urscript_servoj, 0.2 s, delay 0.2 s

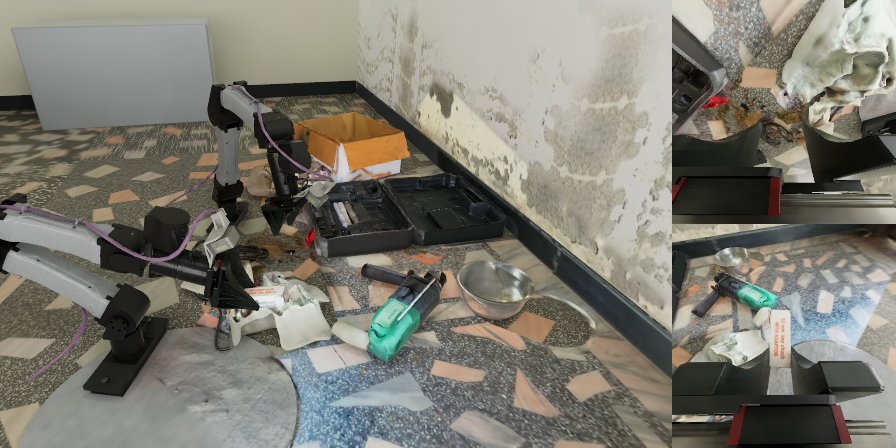R joints 4 34 19 0 0 1, 280 -291 185, 96 6 -26, 5 -100 -2, 27. L joints -45 104 93 -63 -3 -27, 257 42 157, 23 -15 -96, -31 -95 8, 67. Camera 523 -958 729, -12 87 -48, 99 13 0
servoj([0.0636, 0.5956, 0.3397, -0.0034, 0.0020, 0.0258]) # right
rq_move(176) # right
servoj([-0.7849, 1.8085, 1.6210, -1.1074, -0.0499, -0.4727]) # left
rq_move(60) # left

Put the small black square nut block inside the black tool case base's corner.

servoj([-0.1972, 0.4775, 0.2555, -0.0074, -0.1800, -0.0748]) # right
rq_move(255) # right
servoj([-0.8079, 1.7753, 1.5287, -1.0319, -0.0094, -0.3284]) # left
rq_move(74) # left
